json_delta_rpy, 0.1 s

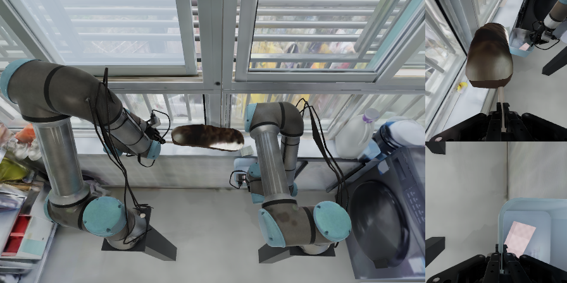R 348 -187 -45, 15 0 -99, 99 0 15, 4. L 440 285 292, 14 -38 -91, -94 -33 -1, 6. Camera -171 -5 1310, 52 3 -86, 3 -100 -2

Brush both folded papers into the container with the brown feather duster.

{"right": {"position": {"x": 0.0, "y": -3.4, "z": 0.1}, "grip": 0.00}, "left": {"position": {"x": 0.0, "y": -3.2, "z": 0.0}, "rotation": {"roll": 0.0, "pitch": 0.0, "yaw": 0.2}, "grip": 0.00}}
